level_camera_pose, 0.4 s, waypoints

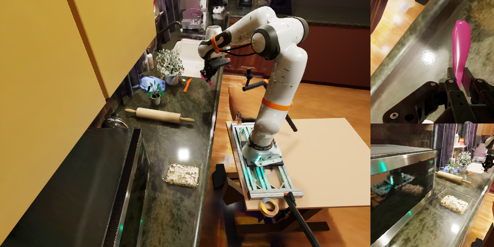R 156 759 1123, 0 100 0, -88 -1 -47, 16. Camera 841, 0 73 69, 100 0 0
R539690531500600500412499453016

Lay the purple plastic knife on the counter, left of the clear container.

R531682500500600500410500457000
